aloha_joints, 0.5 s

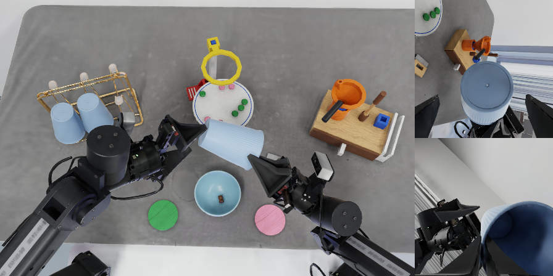R joints 39 60 18 70 -19 59, 216 -63 325, 46 78 42, 72 -5 -69, 3. L joints -35 63 71 -33 18 -78, 245 51 342, 51 -76 -41, 18 -37 91, 82. Camera -2 2 976, 37 3 -93, 2 -100 -2
[-0.619, 1.098, 1.248, -0.578, 0.320, -1.359, 0.90, 0.680, 1.039, 0.307, 1.228, -0.331, 1.028, 0.03]

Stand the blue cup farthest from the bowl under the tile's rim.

[-0.608, 1.079, 1.259, -0.606, 0.332, -1.351, 0.90, 0.680, 1.039, 0.306, 1.228, -0.331, 1.029, 0.00]
